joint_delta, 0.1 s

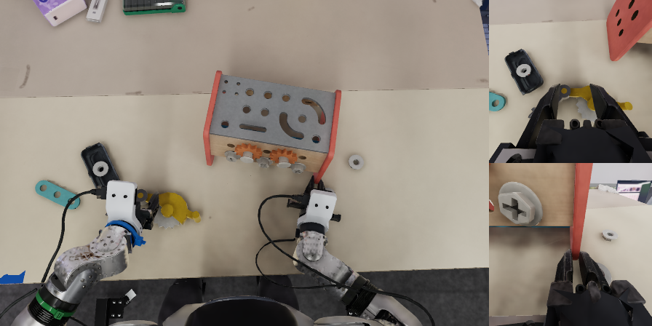R joints -3 -46 42 -22 43 -3 -58, 282 -170 22, 93 -19 -32, -20 -98 0, 11. L joints 5 65 4 -43 -95 44 41, 250 182 73, 71 -13 -69, -13 -99 6, 46. Camera 103 -6 847, 26 -1 -97, -2 -100 1

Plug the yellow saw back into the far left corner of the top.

R500500500500500500500489 L384461386500412501684501
